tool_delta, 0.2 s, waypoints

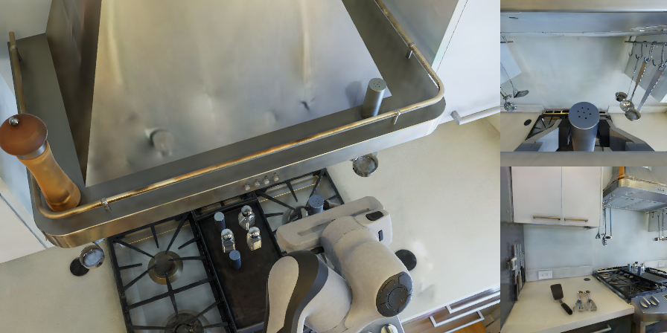R 123 900 464, -30 54 79, 94 1 35, 30. Camera 1566, -1 85 53, 100 1 0

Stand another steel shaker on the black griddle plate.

R468493532506506495494
